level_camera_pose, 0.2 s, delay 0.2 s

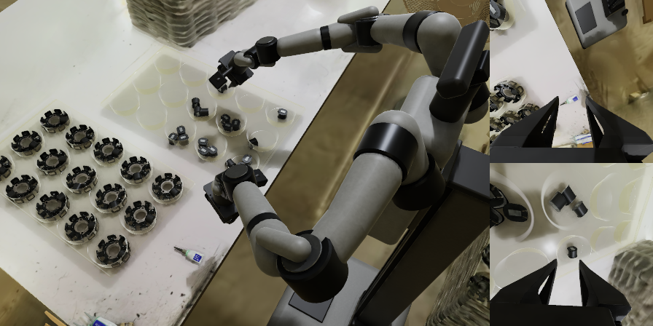R -57 1015 1047, -38 90 24, -67 -44 59, 38. L -45 972 532, -1 100 2, 55 2 -84, 45. Camera 1110, 0 82 58, 100 0 0
R486754512462590524433456559038 L489743383499600502555502416045

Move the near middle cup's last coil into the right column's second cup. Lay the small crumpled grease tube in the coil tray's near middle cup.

R496753492470595504438477575040 L480747377500600500521500402046
